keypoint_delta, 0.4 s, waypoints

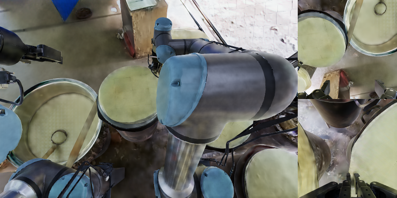R 65 703 522, -3 100 -4, -70 -5 -72, 10. L -299 334 280, 0 88 47, -100 0 -1, 88. Camera 750, 3 91 42, 100 -3 0

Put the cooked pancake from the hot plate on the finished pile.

R462372460580461583596483600
